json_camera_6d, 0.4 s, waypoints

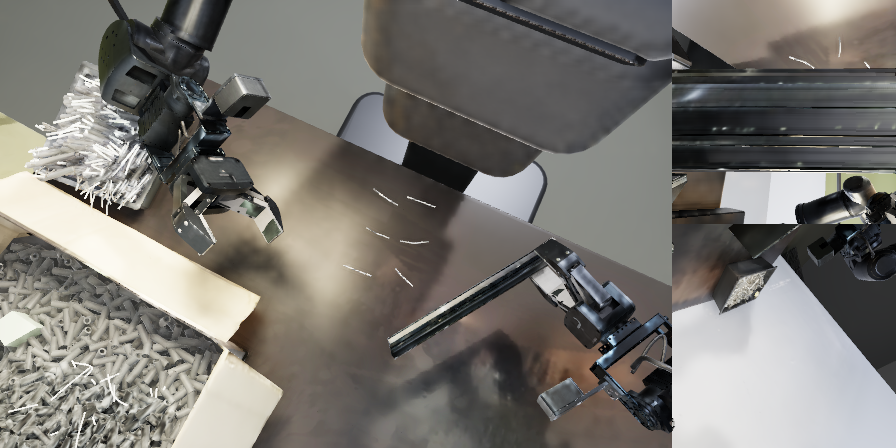R -100 34 638, 51 82 -25, -56 9 -83, 107. L 270 46 725, -54 -69 49, -20 -46 -87, 76. Camera 849, 0 -26 -96
{"right": {"position": [-0.100, 0.034, 0.638], "rotation": [0.657, -0.560, -0.505, -0.556, 0.094, -0.826], "gripper": 0.107}, "left": {"position": [0.270, 0.046, 0.725], "rotation": [-0.817, 0.566, -0.108, -0.200, -0.455, -0.868], "gripper": 0.076}}

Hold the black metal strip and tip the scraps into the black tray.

{"right": {"position": [-0.060, 0.044, 0.652], "rotation": [0.648, -0.714, -0.265, -0.374, 0.006, -0.928], "gripper": 0.101}, "left": {"position": [0.264, 0.034, 0.705], "rotation": [-0.915, 0.393, -0.088, -0.038, -0.303, -0.952], "gripper": 0.035}}
